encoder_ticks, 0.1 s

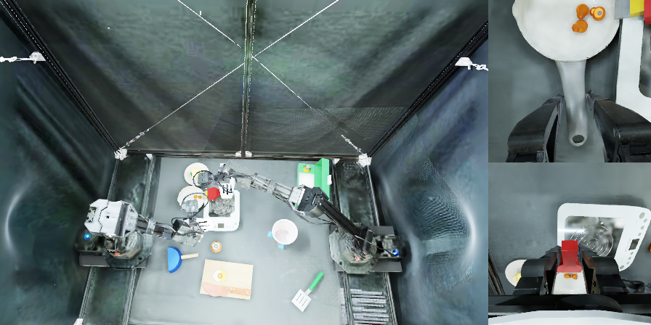R joints -24 50 -52 4 87 -27, 222 68 98, -2 9 -100, -100 -6 1, 22. L joints -2 9 41 39 59 -127, 104 207 34, 54 16 -83, 18 -98 -8, 23. Camera -206 16 1263, 43 -2 -90, 2 -100 3
1777,2614,1459,2091,3036,1740,22,2027,2153,2514,2486,2718,599,23

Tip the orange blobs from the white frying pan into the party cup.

1781,2620,1437,2092,3045,1742,0,2027,2153,2514,2486,2718,599,0
